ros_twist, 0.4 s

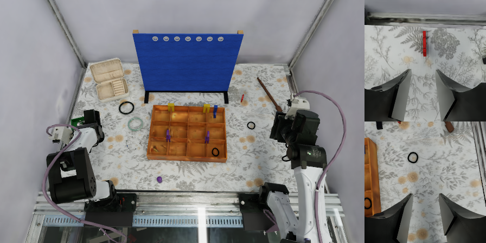R 228 -336 222, 80 -11 -60, -14 -99 -1, 41. L 198 469 68, -3 81 -59, 100 3 -1, 39. Camera -176 25 981, 50 0 -87, 0 -100 0

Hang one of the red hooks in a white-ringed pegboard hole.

right_twist: {linear: {x: 0.000, y: 0.000, z: 0.000}, angular: {x: 0.00, y: 0.00, z: 0.00}}
right_gripper: {position: 0.041}
left_twist: {linear: {x: 0.001, y: 0.023, z: -0.032}, angular: {x: 0.00, y: -0.03, z: 0.04}}
left_gripper: {position: 0.038}
